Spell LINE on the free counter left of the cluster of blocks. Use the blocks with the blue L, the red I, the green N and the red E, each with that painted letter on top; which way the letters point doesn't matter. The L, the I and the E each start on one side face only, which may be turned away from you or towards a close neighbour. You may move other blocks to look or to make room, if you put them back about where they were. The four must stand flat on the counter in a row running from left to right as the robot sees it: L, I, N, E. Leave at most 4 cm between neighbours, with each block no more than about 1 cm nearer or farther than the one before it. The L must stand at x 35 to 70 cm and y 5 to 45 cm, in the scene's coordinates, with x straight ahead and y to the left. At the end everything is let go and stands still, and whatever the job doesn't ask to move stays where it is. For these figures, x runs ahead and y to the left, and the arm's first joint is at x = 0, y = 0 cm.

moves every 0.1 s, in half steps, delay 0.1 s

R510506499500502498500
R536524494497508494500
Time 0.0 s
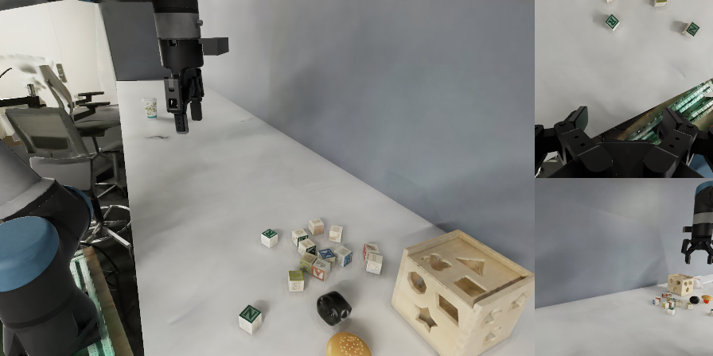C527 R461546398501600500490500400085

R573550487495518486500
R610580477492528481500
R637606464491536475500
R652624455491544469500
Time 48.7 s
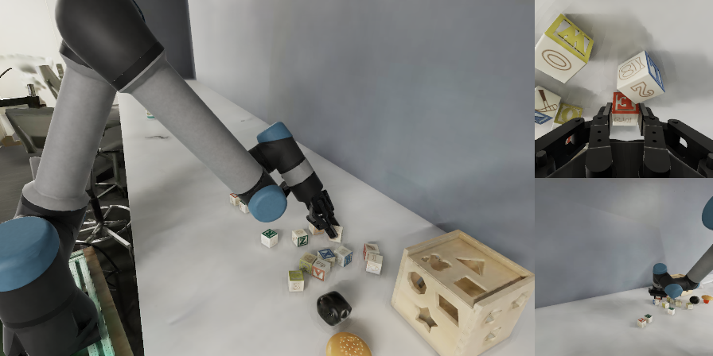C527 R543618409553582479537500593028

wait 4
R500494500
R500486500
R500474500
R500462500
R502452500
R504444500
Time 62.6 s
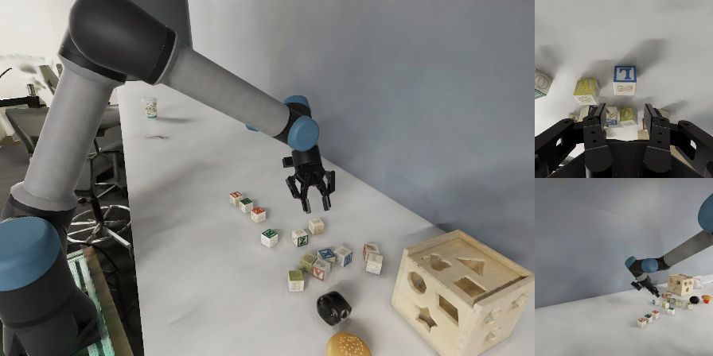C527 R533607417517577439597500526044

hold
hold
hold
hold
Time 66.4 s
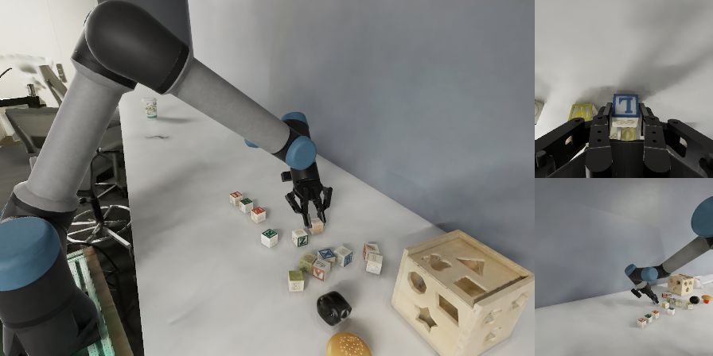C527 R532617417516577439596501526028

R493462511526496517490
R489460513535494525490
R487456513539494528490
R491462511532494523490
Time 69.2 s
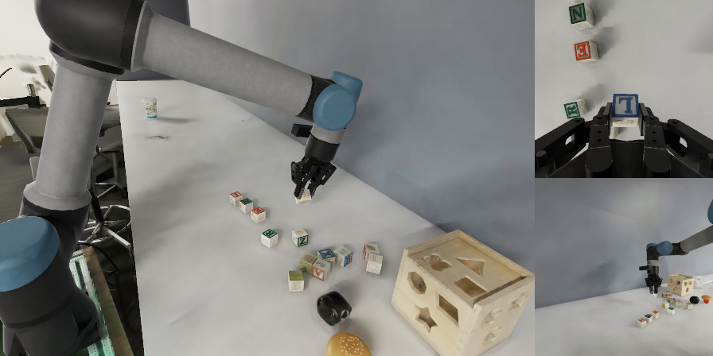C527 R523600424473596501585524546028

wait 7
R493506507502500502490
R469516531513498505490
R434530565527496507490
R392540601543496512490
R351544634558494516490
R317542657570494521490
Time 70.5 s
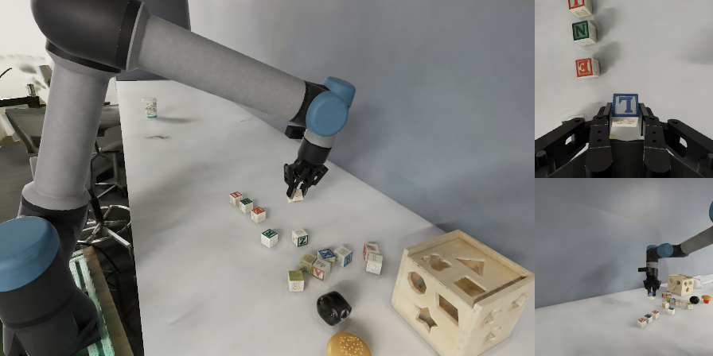C527 R515604433469594512584521550028

R292532666579494522490
R334520629562496518490
R327508622564496518490
R328496612562496516490
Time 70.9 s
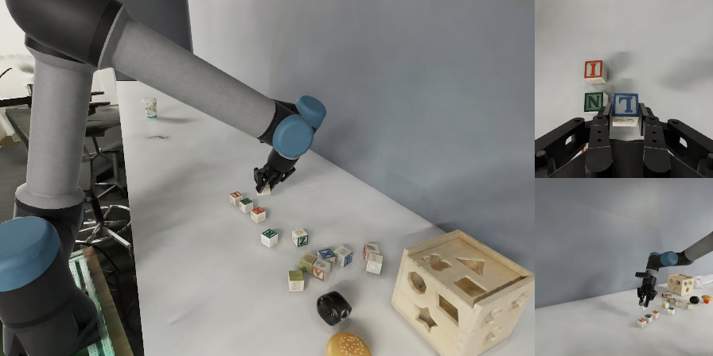C527 R493608451461584537581513557028

R328488604564498516490
R342482590558498514490
R374480567547500511490
R416484543531500509490
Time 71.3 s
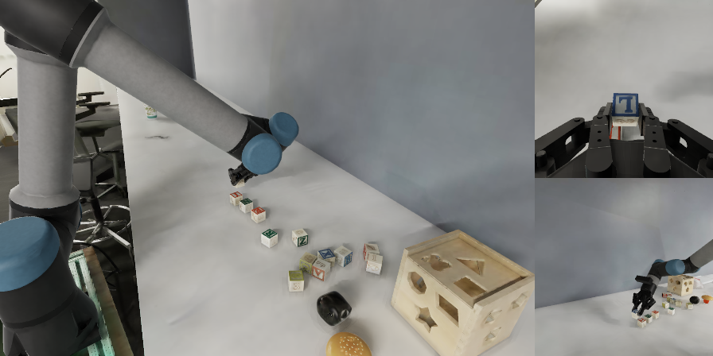C527 R473607463455570556580503560028

R450488523519500504490
R473492511510500503490
R486496505
R494496503
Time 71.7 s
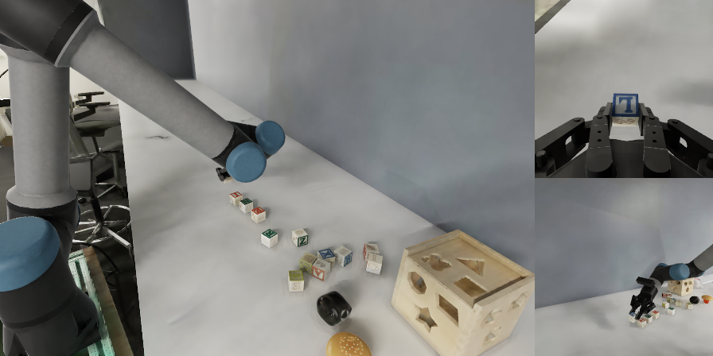C527 R467606466454564561580501560028

R496498500
hold
hold
hold
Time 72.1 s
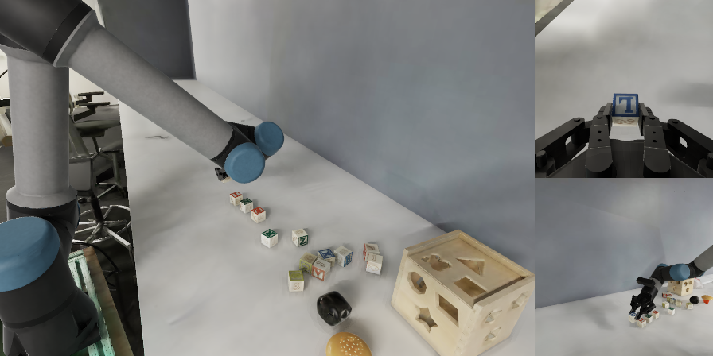C527 R467606466454564562580500560028

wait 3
R504512500
R504524500
R504536498
R504540498
R502544498
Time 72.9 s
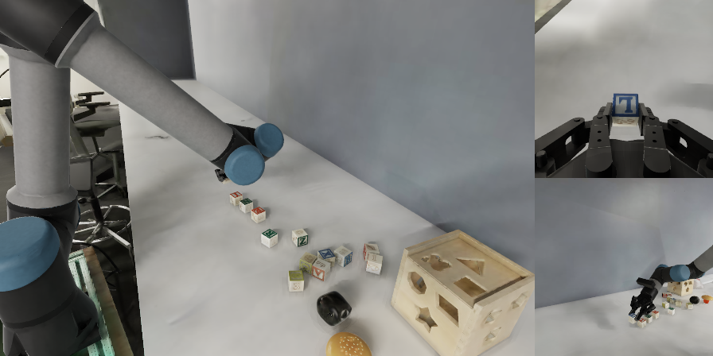C527 R467608466454564562580500560028

R502548498
R502550498
R502554498
R502554498
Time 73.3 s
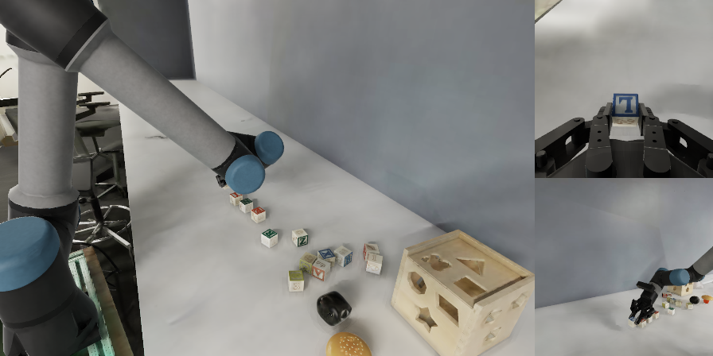C527 R467613466454564562580500560028

R500546498
R500534498
R500524498
R500516498
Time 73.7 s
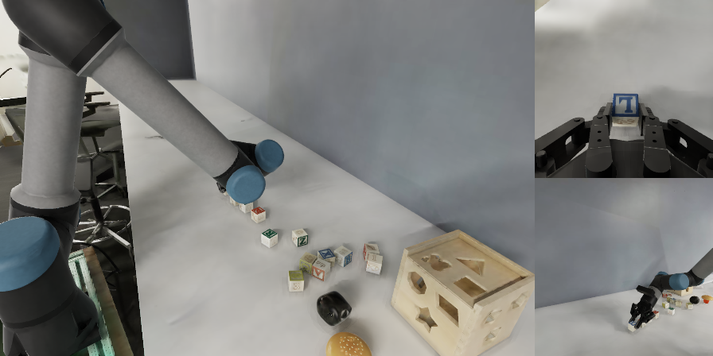C527 R467617466454564562580499560028

R500512498498500500516
R500510498498500500516
R500508498498500502516
R500506498500500502516
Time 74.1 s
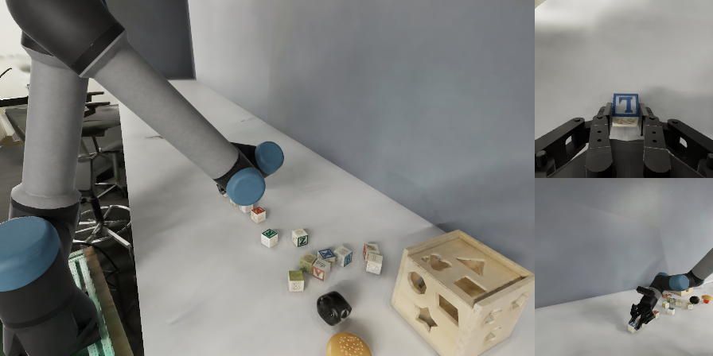C527 R468618466454564562580500560028

R500504498500500502516
hold
hold
hold
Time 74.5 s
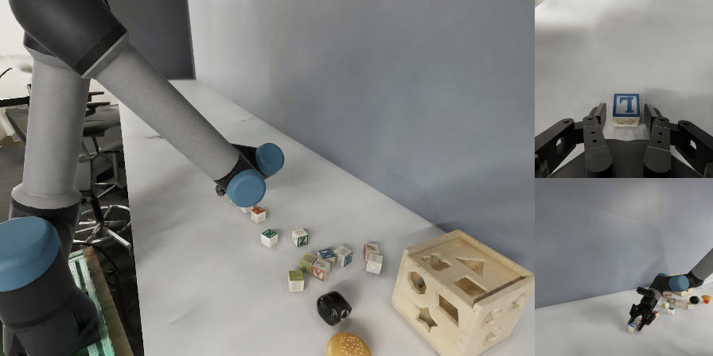C527 R467619465454564562580500560044

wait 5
R500490502
R500482502
R500470502
R500460502
R500454502
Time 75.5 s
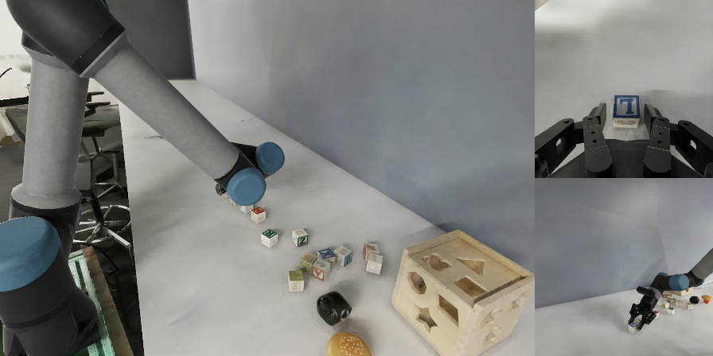C527 R467617465454563562580500560044

R500450502
R500448502
R500456502
R500456500487500489540
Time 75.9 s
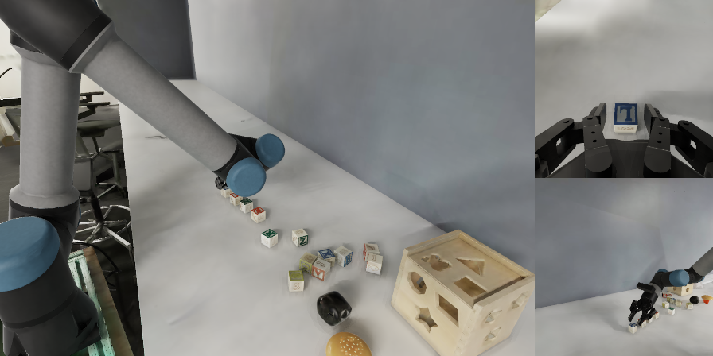C527 R467612465454563562580500560044

R500456500474500479540
R500454498461500470540
R502452498452500463540
R502462500463500470532
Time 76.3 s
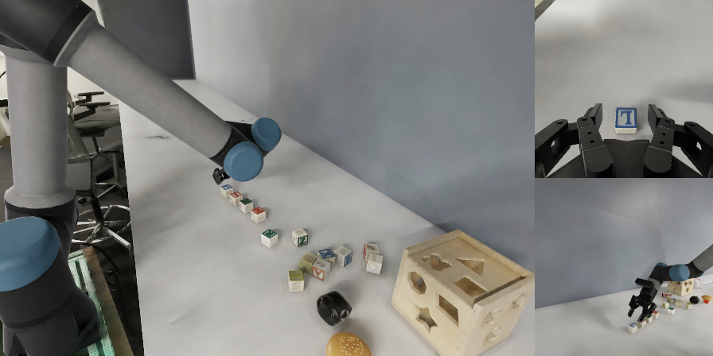C527 R467607465459574554580501560068

R504460500461500468517
R504458500458500466500
R504454500454500464500
R504450498450500461500
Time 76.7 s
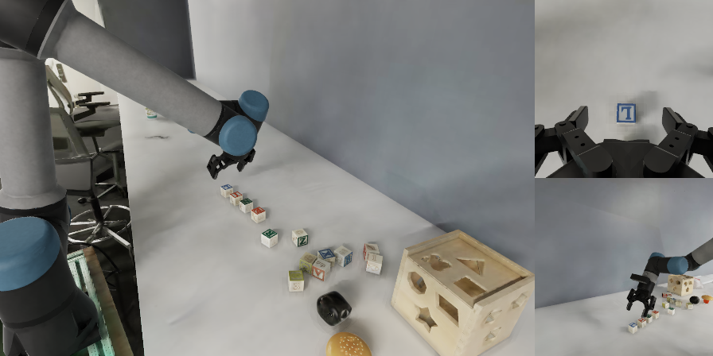C527 R468603465470587539580501560085

R504460500461500470500
R502470500474500477500
R502480500484500485500
R500488502493500493500
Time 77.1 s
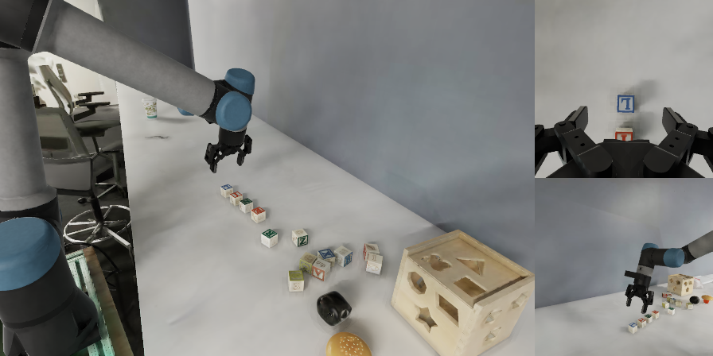C527 R468599464480595525580501560085

R500492502
R498494502
R498496502
hold
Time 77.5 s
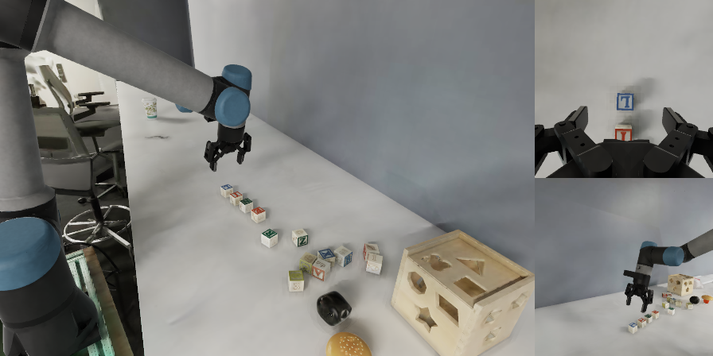C527 R468598465482595524580500560085

hold
hold
hold
hold
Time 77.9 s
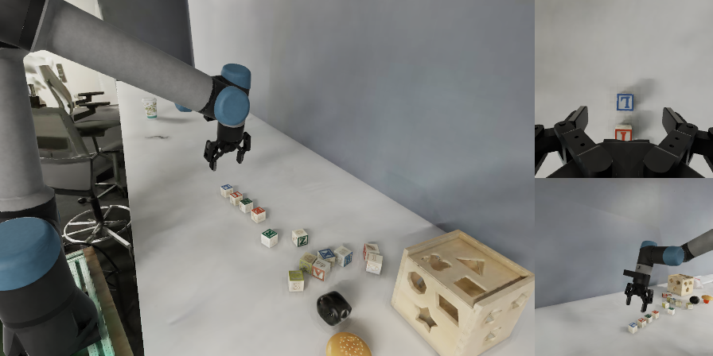C527 R468598465482595524580500560085

hold
hold
hold
hold
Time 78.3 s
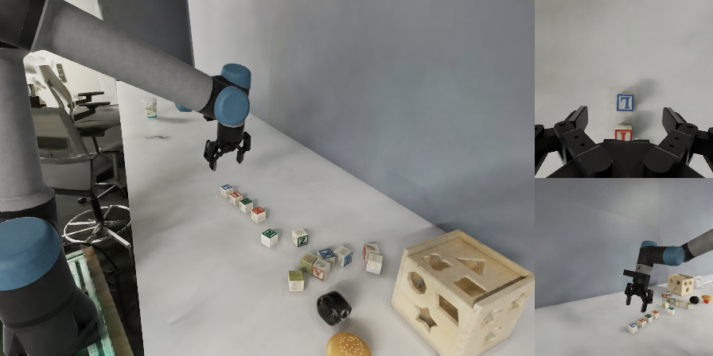C527 R468598465482595524580500560085

hold
hold
hold
hold
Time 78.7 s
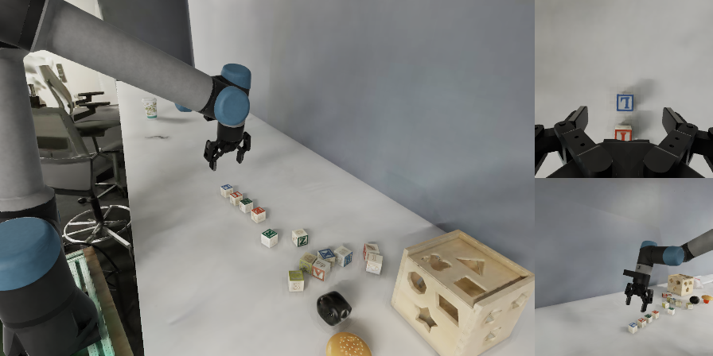C527 R468598465482595524580500560085

done
